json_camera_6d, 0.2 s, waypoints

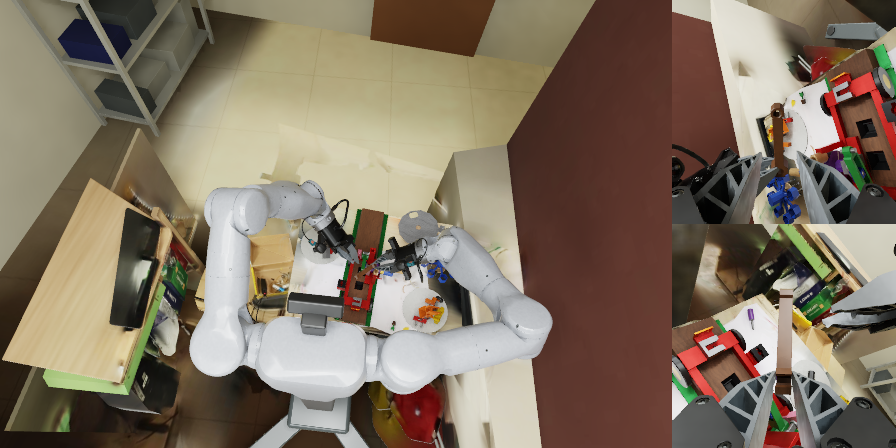R 126 131 1238, -83 28 49, -41 -90 -17, 12. L 60 111 1214, 60 75 29, -52 8 85, 27. Camera 1355, 2 -48 -88
{"right": {"position": [0.126, 0.131, 1.238], "rotation": [-0.388, 0.339, -0.857, -0.408, -0.897, -0.170], "gripper": 0.012}, "left": {"position": [0.060, 0.111, 1.214], "rotation": [-0.612, 0.660, -0.435, -0.517, 0.083, 0.852], "gripper": 0.027}}

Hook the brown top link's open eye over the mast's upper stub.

{"right": {"position": [0.126, 0.131, 1.238], "rotation": [-0.388, 0.339, -0.857, -0.407, -0.897, -0.171], "gripper": 0.000}, "left": {"position": [0.063, 0.111, 1.215], "rotation": [-0.616, 0.658, -0.433, -0.522, 0.069, 0.850], "gripper": 0.026}}
